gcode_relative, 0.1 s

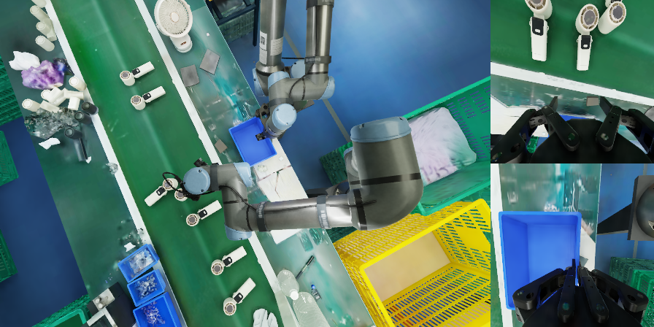R 227 -146 80, 7 -10 -99, -100 0 -7, 4. L 515 -88 145, -8 -16 -98, 28 -95 13, 88. Camera 434 58 1071, -6 -13 -99, -90 44 0

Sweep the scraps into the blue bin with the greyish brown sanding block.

T1 G91 G1 X0.0 Y0.0 Z0.0 A0.0 B0.0 C0.0 S0.0
T2 G91 G1 X-14.9 Y-23.5 Z-20.6 A1.2 B1.1 C0.5 S87.6
